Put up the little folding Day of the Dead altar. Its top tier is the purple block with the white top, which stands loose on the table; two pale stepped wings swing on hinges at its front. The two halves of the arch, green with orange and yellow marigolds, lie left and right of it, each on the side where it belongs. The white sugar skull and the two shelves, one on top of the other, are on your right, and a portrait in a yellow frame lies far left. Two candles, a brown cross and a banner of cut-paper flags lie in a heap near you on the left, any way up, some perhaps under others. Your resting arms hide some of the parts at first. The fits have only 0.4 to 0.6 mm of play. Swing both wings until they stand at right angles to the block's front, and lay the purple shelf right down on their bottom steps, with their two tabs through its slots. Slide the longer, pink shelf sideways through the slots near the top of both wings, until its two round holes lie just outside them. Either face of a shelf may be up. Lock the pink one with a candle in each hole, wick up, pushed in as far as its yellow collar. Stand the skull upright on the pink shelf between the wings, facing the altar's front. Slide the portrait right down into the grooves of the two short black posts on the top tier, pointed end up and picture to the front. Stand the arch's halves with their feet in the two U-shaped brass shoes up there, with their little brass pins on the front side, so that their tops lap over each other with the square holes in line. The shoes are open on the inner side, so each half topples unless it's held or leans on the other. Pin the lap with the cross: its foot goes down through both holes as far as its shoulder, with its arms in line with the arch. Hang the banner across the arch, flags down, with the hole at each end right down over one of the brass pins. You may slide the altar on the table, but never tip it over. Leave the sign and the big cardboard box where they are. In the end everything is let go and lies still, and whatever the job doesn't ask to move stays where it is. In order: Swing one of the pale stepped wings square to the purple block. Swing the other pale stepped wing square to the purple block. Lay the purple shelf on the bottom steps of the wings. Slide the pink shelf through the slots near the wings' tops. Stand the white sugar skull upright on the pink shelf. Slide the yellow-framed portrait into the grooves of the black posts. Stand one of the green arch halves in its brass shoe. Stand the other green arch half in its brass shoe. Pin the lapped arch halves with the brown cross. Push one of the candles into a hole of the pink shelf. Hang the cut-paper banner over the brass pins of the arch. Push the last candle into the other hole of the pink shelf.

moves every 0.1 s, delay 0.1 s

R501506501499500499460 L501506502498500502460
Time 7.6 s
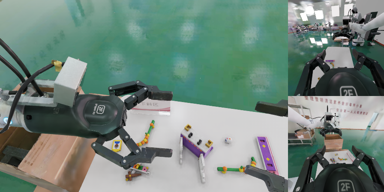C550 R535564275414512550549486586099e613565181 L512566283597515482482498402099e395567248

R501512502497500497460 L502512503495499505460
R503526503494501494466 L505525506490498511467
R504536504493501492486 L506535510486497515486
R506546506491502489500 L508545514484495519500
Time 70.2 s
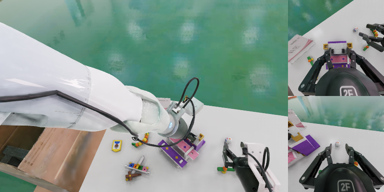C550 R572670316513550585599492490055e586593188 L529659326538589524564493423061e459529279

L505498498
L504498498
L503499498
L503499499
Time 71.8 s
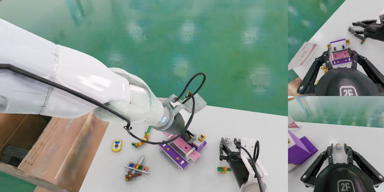C550 R572677323514551585599495487045e577596195 L524649325536591522544504411069e451522279

R501500501500501500462 L451514502508526517500
R501500501500500500474e503497505 L451514501507527517500
R502500500500500500483e504496505 L451513501507527517500
R502500500499500499483 L450514501506528516500
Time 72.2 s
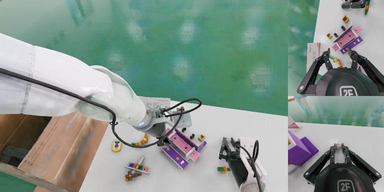C550 R572677324514551585599495486025e577596196 L509653325524595522500522403069e443524280

R501500500499501500483 L450513501506529516500e477510498
L450513501505527516500e477511498
L450514500504529516500
L450514500503529515500
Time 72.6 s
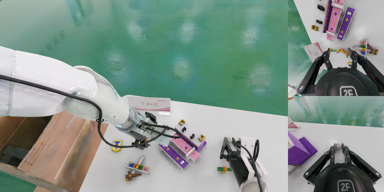C550 R573677323515551585599495485025e577595196 L493657325513596523451526417069e435526279

L450514499502528515500
L451513498501529515500
L451513498501529514500
L450513498500529514500
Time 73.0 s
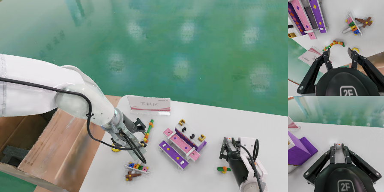C550 R572677324515551584599495485025e577595196 L478662325504597524415516450069e430529278

L450513497500530514500
L456512497499526512500
L459511497499523511500
L470507498499515508500
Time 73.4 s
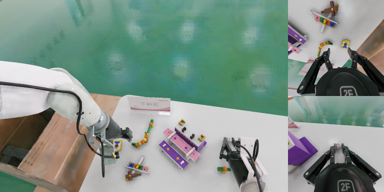C550 R572677324515551584599495485025e577595196 L463666325498597525400500492069e426532278

L477505498499509505500
L485503498499503503500e494505498
L489503498
L492502499
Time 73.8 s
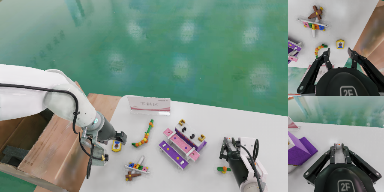C550 R572677324515551584599495485025e577595196 L458668324497597524400496504069e424533277

L490501498
L491501498
L491501499
L494501500
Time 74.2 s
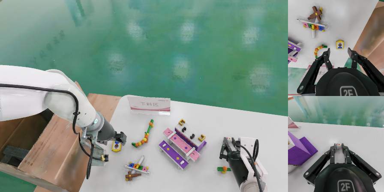C550 R572677324515551584599495485025e577595196 L457668324496597524400495503069e424534277

L496501499
L497500499
hold
hold
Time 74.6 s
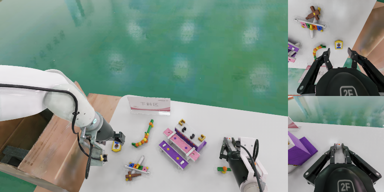C550 R572677324515551584599495485025e578595196 L456668324495597524400494503069e424534277

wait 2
R500494500
R500488500
R511482494501502500490
R522480487500503500490
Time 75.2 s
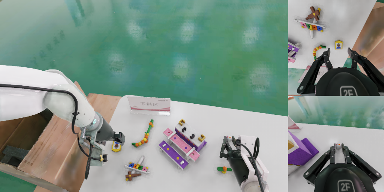C550 R573672323515551585599494485025e581593195 L456668324495597524400494503069e424534277

R537490477499505500490
R546498472499507500490
R550502468499508499490
R549500470500507499490
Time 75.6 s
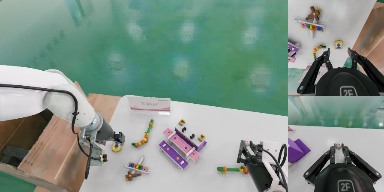C550 R589670312523552583597494477025e590590187 L456668324495597524400494503069e424534277

R549500470500507500490
R549501470500507499490
R547502471500506499490
R546504471500506499490
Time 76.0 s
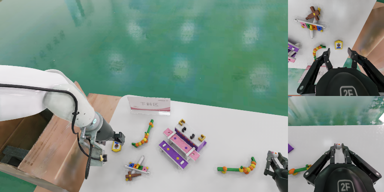C550 R606670302530551581595493469025e594588179 L456668324495597524400494503069e424534277

R532511480500504499490e497503484
R515517490e489510492
R500515497
R499510499
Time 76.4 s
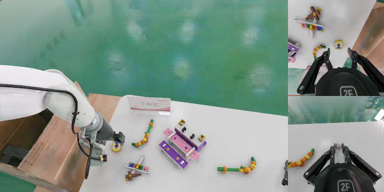C550 R617674295534551579593492465025e594589173 L456668324495597524400494503069e424534277

R499505500
R500503499
hold
hold
